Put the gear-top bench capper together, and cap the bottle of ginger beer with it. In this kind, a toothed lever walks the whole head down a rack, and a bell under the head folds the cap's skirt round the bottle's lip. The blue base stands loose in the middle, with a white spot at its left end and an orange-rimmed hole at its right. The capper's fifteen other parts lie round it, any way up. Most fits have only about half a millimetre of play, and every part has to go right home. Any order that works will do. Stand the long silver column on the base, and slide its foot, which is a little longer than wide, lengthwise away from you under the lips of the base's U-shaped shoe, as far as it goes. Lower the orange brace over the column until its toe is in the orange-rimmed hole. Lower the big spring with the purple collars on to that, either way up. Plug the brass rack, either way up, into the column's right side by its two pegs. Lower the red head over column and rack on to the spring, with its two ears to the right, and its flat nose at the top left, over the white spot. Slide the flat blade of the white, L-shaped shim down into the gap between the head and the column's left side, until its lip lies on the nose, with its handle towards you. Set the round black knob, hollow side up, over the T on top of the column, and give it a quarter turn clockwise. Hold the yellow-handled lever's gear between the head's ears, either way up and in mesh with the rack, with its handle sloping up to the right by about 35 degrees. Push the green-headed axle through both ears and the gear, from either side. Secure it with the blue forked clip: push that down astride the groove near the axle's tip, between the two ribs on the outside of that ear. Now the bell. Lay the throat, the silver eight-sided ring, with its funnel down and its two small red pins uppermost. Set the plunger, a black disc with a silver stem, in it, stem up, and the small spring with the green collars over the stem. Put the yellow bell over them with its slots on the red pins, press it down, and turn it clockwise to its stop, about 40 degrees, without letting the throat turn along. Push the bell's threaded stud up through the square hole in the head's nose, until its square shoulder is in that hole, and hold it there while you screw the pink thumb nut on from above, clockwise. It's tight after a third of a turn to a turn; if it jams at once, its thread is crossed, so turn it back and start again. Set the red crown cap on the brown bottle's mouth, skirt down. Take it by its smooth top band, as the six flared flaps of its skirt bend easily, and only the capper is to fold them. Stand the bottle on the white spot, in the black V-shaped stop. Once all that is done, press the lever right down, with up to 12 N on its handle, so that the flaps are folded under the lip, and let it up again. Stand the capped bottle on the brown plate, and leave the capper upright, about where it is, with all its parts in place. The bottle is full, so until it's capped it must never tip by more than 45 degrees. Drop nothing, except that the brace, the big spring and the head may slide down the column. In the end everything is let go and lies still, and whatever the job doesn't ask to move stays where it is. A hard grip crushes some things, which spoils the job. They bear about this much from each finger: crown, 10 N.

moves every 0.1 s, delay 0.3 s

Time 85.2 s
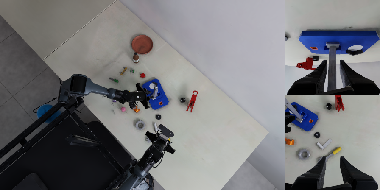C575 R529781272526588539581502442029 L514816338566571525463502593027

L501502500501497500517
L502504500501495500517
L502504500501495500508
L504503500
L504502500
L504501500
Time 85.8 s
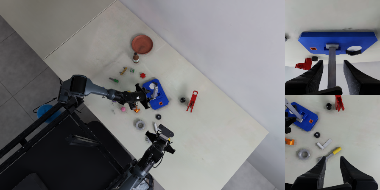C575 R529781272526588539581502442029 L513817338565571527460501592043

L504501500
L504501499
L503501500
L502501500
hold
